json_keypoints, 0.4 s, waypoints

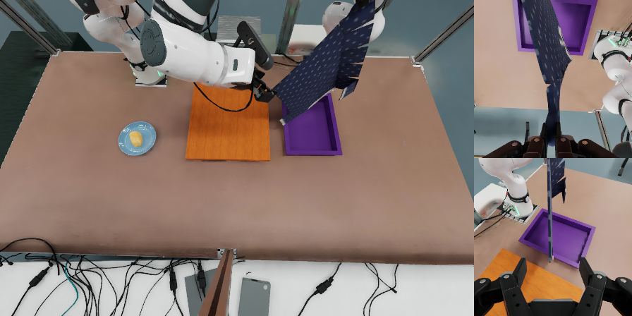R 445 116 472, -34 67 -66, 90 44 0, 73. L 341 315 642, -8 58 -81, -99 -13 0, 11. Camera 838 29 932, -32 -1 -95, -2 100 0
{"right": {"points": [485.6, 35.9, 551.5, 403.5, 95.8, 472.4, 486.9, 137.2, 472.0]}, "left": {"points": [350.1, 245.5, 739.6, 325.3, 313.2, 642.4, 356.5, 317.1, 642.3]}}

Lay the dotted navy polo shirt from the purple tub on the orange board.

{"right": {"points": [484.0, 47.6, 543.9, 399.8, 107.9, 467.3, 482.4, 151.1, 467.3]}, "left": {"points": [350.0, 245.3, 739.5, 331.0, 313.7, 642.2, 351.1, 316.2, 642.2]}}
